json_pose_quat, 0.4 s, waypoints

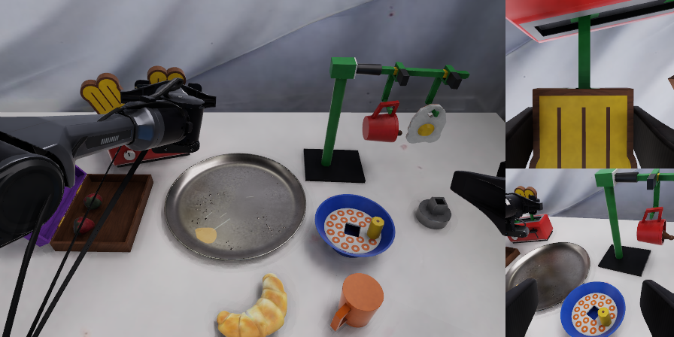R 268 -253 242, 82 47 -33, 41 -88 -24, 75. L 610 164 150, 90 31 -32, -24 94 23, 66. Camera 17 -5 497, 73 0 -68, -1 -100 -1
{"right": {"position": [0.268, -0.253, 0.242], "rotation": [0.220, -0.808, -0.107, -0.537], "gripper": 0.075}, "left": {"position": [0.610, 0.164, 0.150], "rotation": [0.559, -0.036, 0.812, 0.165], "gripper": 0.066}}

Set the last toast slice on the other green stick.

{"right": {"rotation": [0.223, -0.807, -0.109, -0.536], "gripper": 0.076}, "left": {"position": [0.611, 0.165, 0.147], "rotation": [0.560, -0.034, 0.812, 0.163], "gripper": 0.024}}
